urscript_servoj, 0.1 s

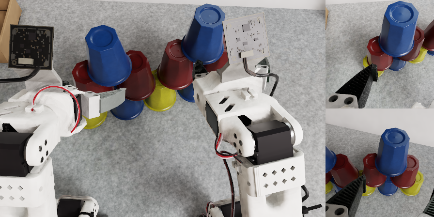R joints -17 -41 5 72 -87, 203 -75 233, 81 20 -55, 24 -97 0, 72. L joints -4 -47 0 89 -87, 169 100 226, 73 -3 -69, -4 -100 1, 72. Camera -7 -4 559, 41 -1 -91, 1 -100 2
servoj([-0.3041, -0.7218, 0.0797, 1.2534, -1.5192]) # right
rq_move(89) # right
servoj([-0.0701, -0.8203, 0.0084, 1.5618, -1.5195]) # left
rq_move(91) # left

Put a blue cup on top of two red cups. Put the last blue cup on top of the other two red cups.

halt
